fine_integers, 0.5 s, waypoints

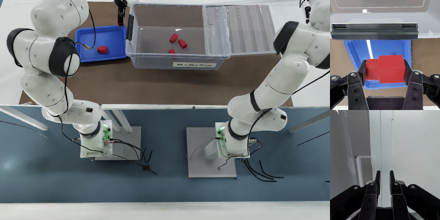R 549 -794 239, 0 -9 -100, 0 -100 9, 18. L 526 236 246, 3 20 -98, -100 3 -2, 57. Camera -306 4 1070, 36 -1 -93, 1 -100 1
54857,-79378,23869,30501,35,-69,1752,52609,23639,24604,-20807,21307,1866,5657

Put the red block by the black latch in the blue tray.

54856,-79377,23879,30501,46,-74,2,50117,41781,15714,-22536,20308,1873,1635
